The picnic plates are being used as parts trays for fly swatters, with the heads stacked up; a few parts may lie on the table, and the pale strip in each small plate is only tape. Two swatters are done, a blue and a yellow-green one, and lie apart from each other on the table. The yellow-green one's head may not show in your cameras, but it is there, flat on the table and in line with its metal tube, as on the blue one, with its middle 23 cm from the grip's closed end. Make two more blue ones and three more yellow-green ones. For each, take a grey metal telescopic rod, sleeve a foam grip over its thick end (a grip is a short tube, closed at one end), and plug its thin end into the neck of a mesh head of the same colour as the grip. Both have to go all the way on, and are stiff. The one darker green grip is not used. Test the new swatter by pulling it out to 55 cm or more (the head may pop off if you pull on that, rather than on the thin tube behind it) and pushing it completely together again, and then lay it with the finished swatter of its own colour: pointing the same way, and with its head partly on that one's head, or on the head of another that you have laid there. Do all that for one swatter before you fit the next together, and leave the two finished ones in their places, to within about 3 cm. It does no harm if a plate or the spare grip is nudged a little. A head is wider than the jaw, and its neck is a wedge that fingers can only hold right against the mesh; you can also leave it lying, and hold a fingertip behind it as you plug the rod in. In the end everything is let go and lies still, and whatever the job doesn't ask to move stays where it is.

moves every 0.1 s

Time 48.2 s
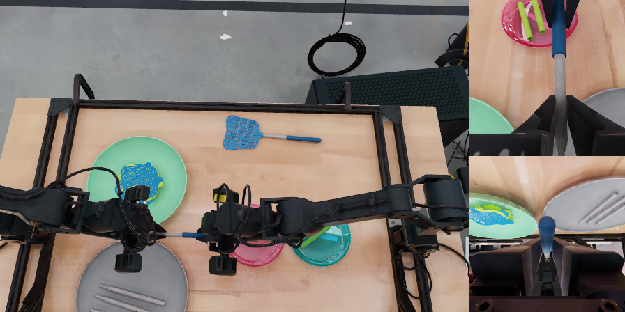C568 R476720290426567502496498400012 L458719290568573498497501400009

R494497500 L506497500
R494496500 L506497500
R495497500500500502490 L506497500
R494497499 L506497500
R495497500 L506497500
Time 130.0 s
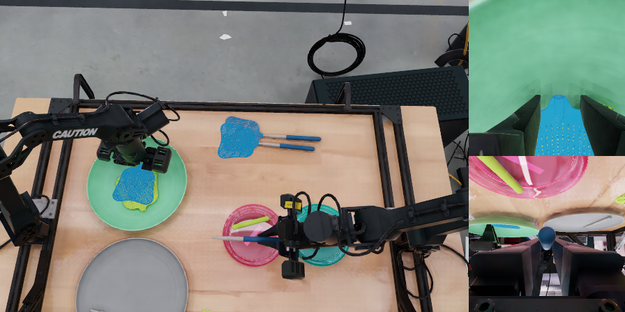C568 R511725289417555502496498400012 L436749342499600500598501478035

L499500500500497500500
L499500500499494500494
L499500500499493500493
L499499500500493500495
L499500499500496500500
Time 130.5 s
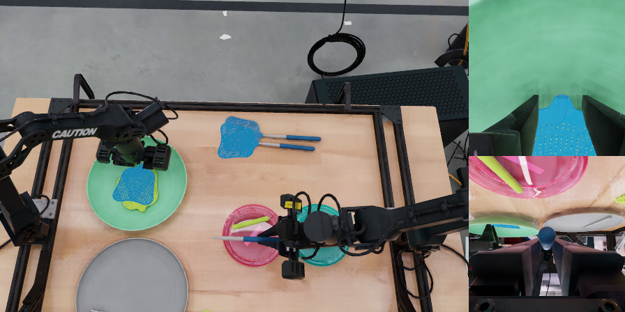C568 R511725289417555502496498400013 L435749342499600499599501487034

L500500499
L500500498500499500492
L500500498500499500492
L500500498500499500493
L500500499
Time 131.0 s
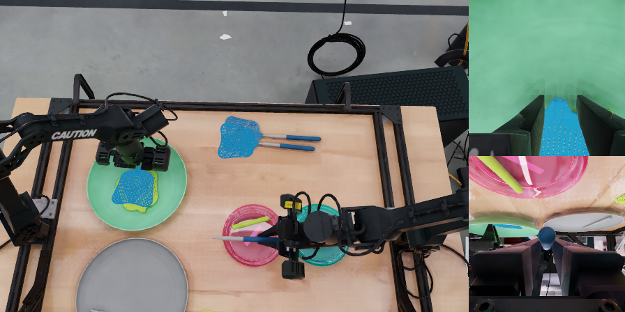C568 R511725289417555502496498400013 L435749341499600499599501489025

hold
L500500499
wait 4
L500500499500500500507
L500500499500500500507
L500500498500501500506
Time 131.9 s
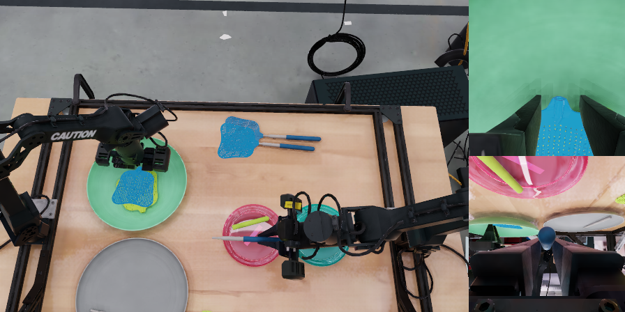C568 R511725289417555502496498400013 L435749341499600499599501489030

L499500498
L499501497
L499500496
L499500497
L500500498
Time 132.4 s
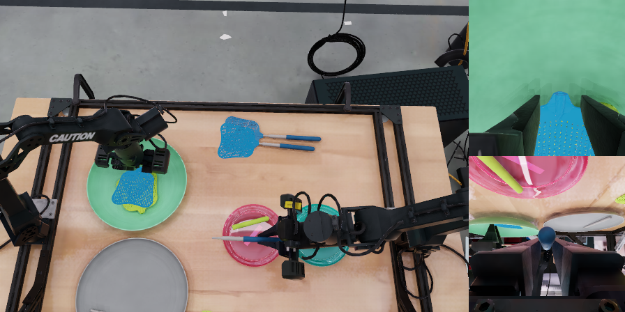C568 R511725289417555502496498400013 L435749340499600499599501488032

L500501498
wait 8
L500500500
hold
L499501499
L500500499500500500494
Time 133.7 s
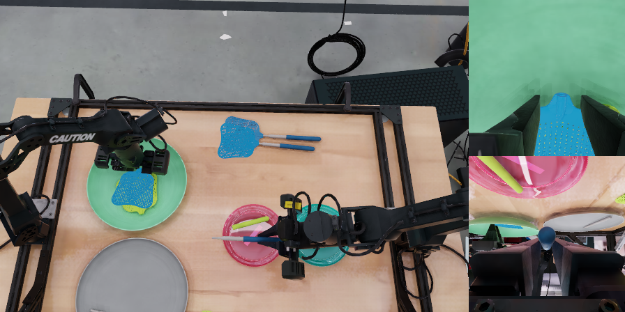C568 R511725289417555502496498400013 L435749339499600499599501488031

L500500498500500500494
L500500499500500500493
L499500499500500500494
L499500499500500500495
L500500499500500500505
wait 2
L500496501
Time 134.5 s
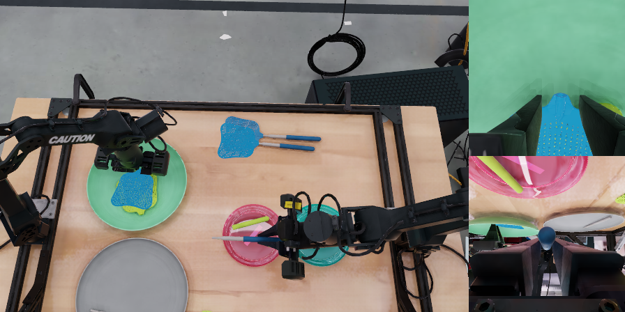C568 R511725289417555502496498400013 L435749339499600499599501488029

L500493500
L500483500
L500474500
L507470493501507500500
L513471487501514500500
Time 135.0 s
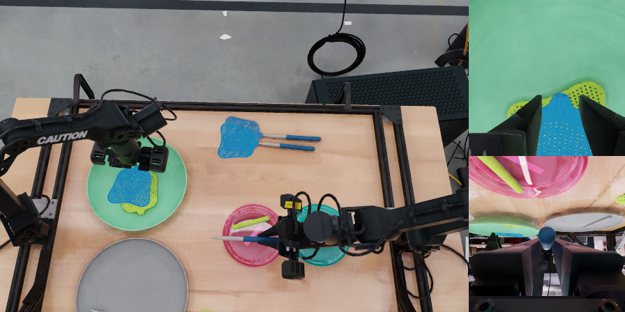C568 R511725289417555502496498400013 L436739337499600499599501483029

L525477476501525499500
L532483468501533499500
L535486461501537500500
L534487460502538500500
R493497499 L533487458502537500500
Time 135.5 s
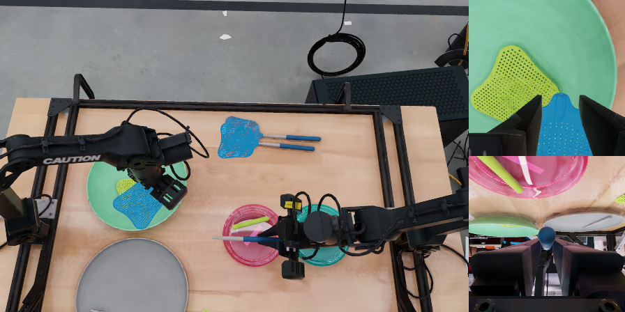C568 R510725289417555502496498400013 L452730319500600501573500431029

R486494498 L532487458501537499500
R480493499 L531487457501536499500
R478494499 L530487456501537499500
R484497499 L528488455501536499500
R490499500 L526488457501534499500
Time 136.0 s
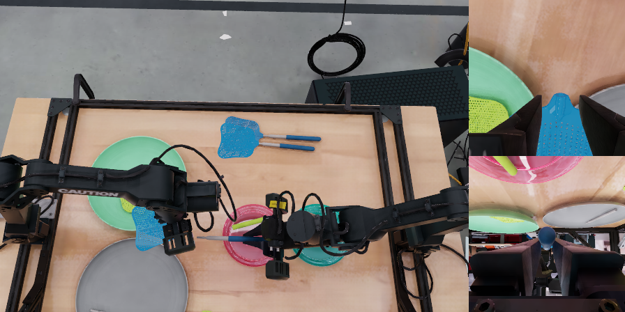C568 R502723289417555502496498400013 L466725298503600501518501402029

R496500500 L519491467501526500500
R498499500 L513493476500519500500
L506497489500509500500
L502499497
hold
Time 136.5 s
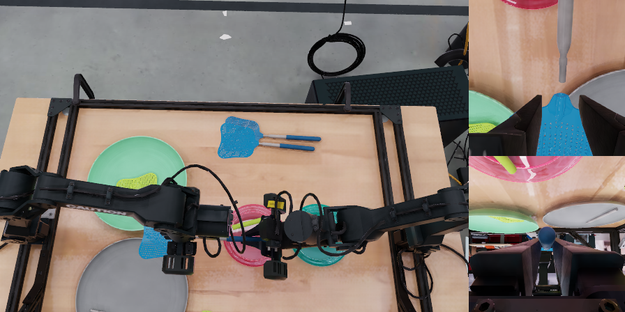C568 R501723289417555502496498400013 L470722290503600500495500400029

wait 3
R500501501
hold
R498501501
R497502500
R495500500
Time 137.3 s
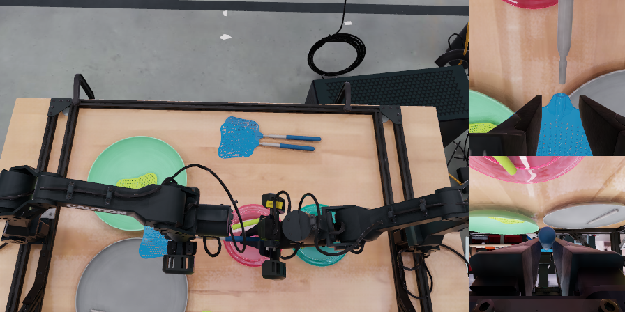C568 R500723289417555502496498400013 L470722290503600500495500400029

R495499500
R494499501
R494500500
R495499500
R496499500
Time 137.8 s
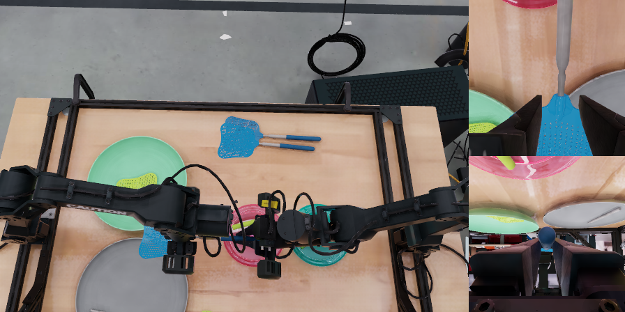C568 R498723289417555502496498400013 L470723290503600500495500400029

R497499500
hold
hold
hold
R498499501
R497498500 L501499499
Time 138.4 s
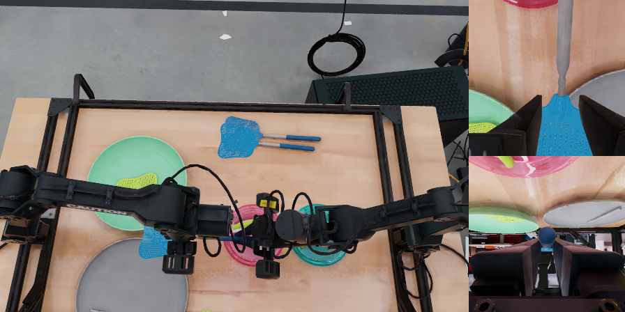C568 R497723289417555502496498400013 L470723290503600500495500400029

R496498500 L501499500
R495498500 L503499500
R494497500 L503498500
R494497500 L503498500
R494496500 L504498500
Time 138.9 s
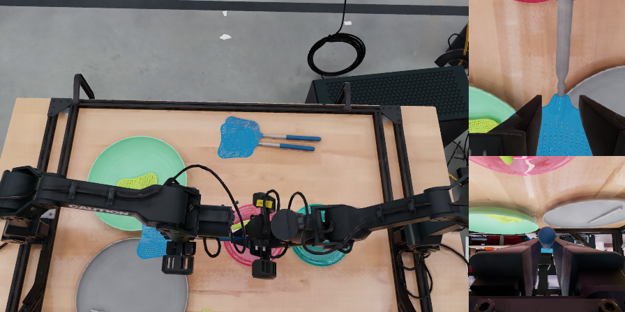C568 R495723289417556502496498400013 L469723290500600500495500400029

R495497500 L505498500
R496496501 L504498500
R497497501 L503498500
R498498500 L503499500
R498498500 L503499501
R498498500 L503498500
R498498500 L503498500
R498497500 L503498501
R499497500 L503498500
R499497500 L503499500
R502498500 L502499500
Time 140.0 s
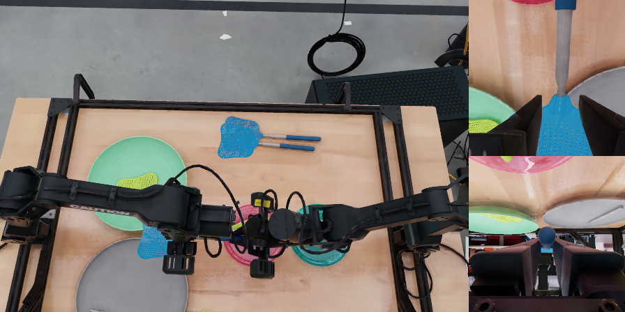C568 R495723289418556502496498400012 L470723289500600500495500400029

R505498500 L501499500
R510499499 L501500500
R515500500 L499502500
R518501500 L497502500
R518502500 L497502500
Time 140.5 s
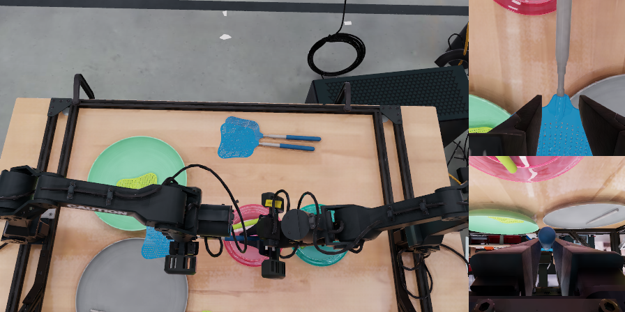C568 R501723289417556502496498400012 L472723289505600500496500400029

R513500501 L498501501
R510500500
R505499499 L498502500
hold
hold
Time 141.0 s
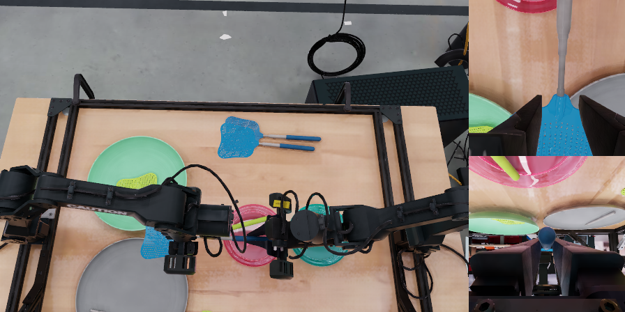C568 R504723289417556502496498400012 L471723290504600500496500400029

hold
hold
L500500500500500500514
L501500500500499500505
L504501499500500499500
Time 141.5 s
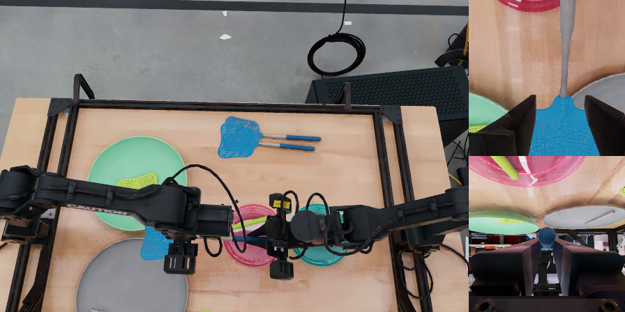C568 R504723289417555502496498400012 L471723290504600500496500400036

L508501500500500497492
L512501500500500496488
L514502500500500496490
L511501500500500497473
L507501500500500498477
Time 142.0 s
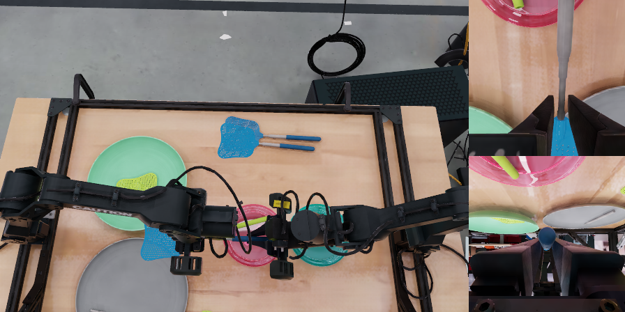C568 R504723289417555502496498400012 L475724289507600500496500400008

L504499500500500499489
L503499500
R505500500 L497499500
R510501500 L491499500
R522501500 L477500501
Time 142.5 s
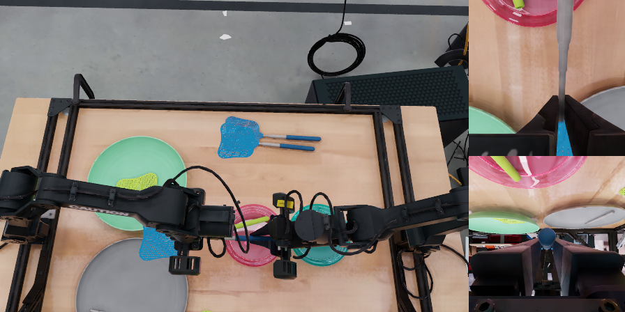C568 R507723289416555502496498400013 L473724289509600500496501400005

R530502500500500498490 L467502501
R536503500 L461502501
R538503500 L458502501
R539503499500500498490 L457502500
R539503500 L458502500
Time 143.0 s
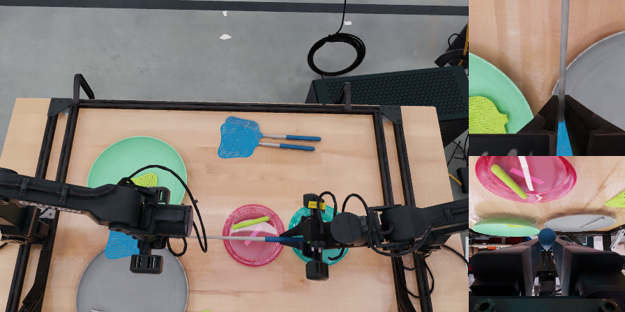C568 R524722288417556502496498400012 L453724290509600500496501400005

R538503500500500497490 L460502501
R536504500500501497490 L461501500
R527503500 L471500500500500501496
R519503500 L481500500
R510502501 L492500500
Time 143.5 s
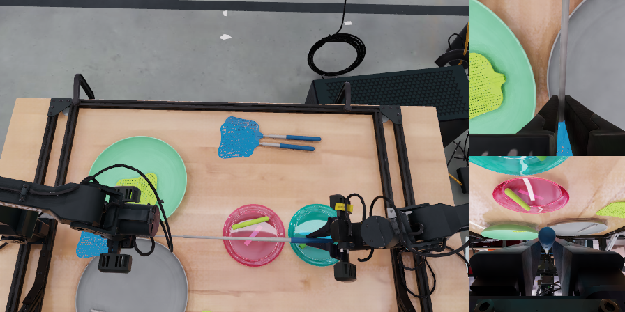C568 R537722288418558502496498400013 L439724291509600500495501400005

R504502500 L496500500
hold
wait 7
R493500500 L507500500
R487500501 L513500500
R475498501 L523499500
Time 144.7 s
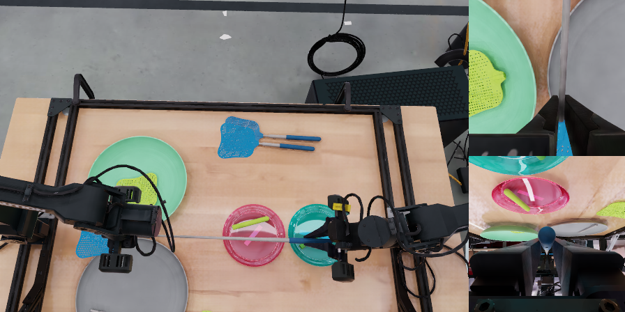C568 R535723288419558502495497400013 L440725291506600501496501400005

R466497500 L534498499
R462497500 L538498499
R462498501 L539497499
R462497501 L539498500
R461497501 L539497500500500498496
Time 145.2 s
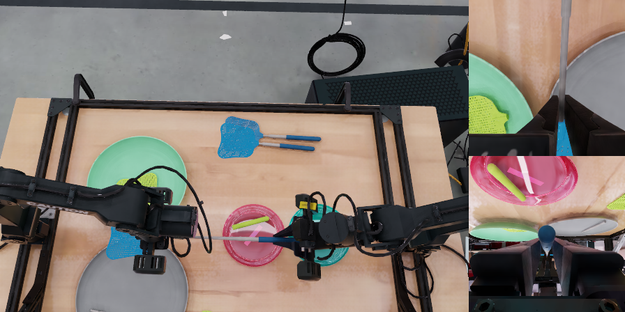C568 R517723288419559502495498400012 L458725290506600500496501400005

R462497500 L539497500
R462496500 L538497499
R470497500 L531497499
R477497501 L525497500
R487498500 L514494500500500498515
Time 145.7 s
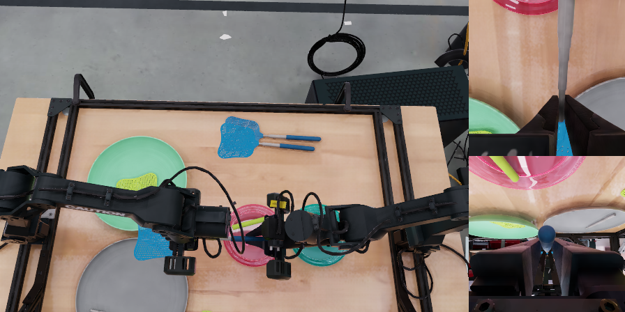C568 R503723289419559502495497400012 L472724289507600500496501400006

R494499501 L507491500500500499515
R500499500 L498481500500500498511
R502498500 L490473501500500497500
R509498500 L472481501500500494500
R516498500 L458492501500500490500
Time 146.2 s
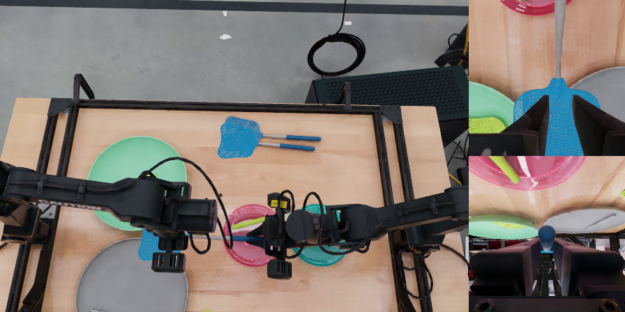C568 R505723289419559502495498400012 L466715290514599500496501400018

R519499500 L450503501500500489492
R519500500 L450506500500500488492
R513499500 L465518500500500492495
R507499499 L480529500500500495500
R498497500 L496528501
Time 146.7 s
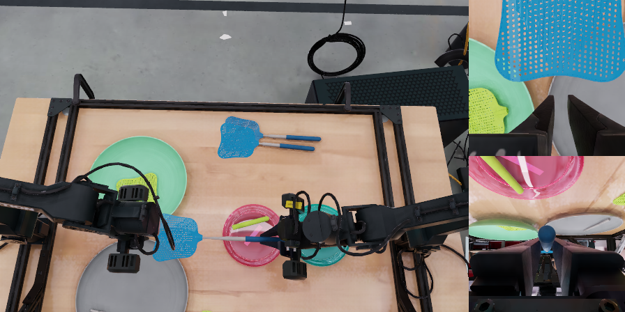C568 R512723289420559502496498400012 L448723290527596500496501400011

R493498501 L506522500
R488498501 L513511500
R484497500 L515503500
R486498500 L514499500
R487496500 L514498500
